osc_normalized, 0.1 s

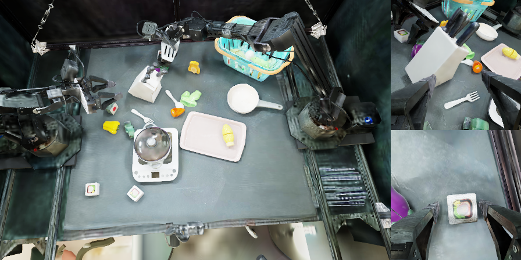R 343 78 15, 18 48 -86, 97 -23 8, 55. L 116 216 144, 36 -87 -34, -83 -47 31, 62. Camera -300 -20 808, 36 -2 -93, -7 -100 -1

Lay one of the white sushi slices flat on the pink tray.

[0.000, -0.003, 0.003, 0.000, 0.000, 0.000, -0.74, 0.000, 0.000, 0.000, 0.000, 0.000, 0.000, -1.00]
